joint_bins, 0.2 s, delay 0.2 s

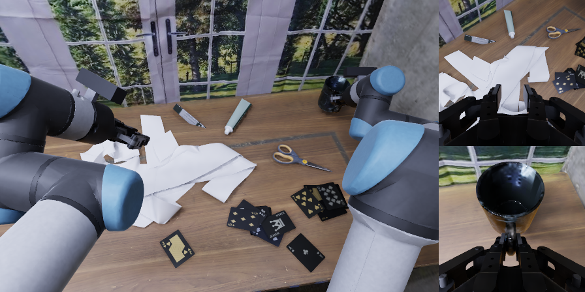R joints -212 -44 77 -157 -77 -18, 823 -542 108, 58 -11 -81, -17 -99 1, 13. L joints -201 -90 108 -141 -104 20, 578 115 324, 41 -41 -82, -70 -71 0, 32. Camera 163 -4 775, 62 -10 -78, -15 -99 0

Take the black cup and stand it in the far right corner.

128 130 129 125 128 128 0 128 128 128 128 128 128 96
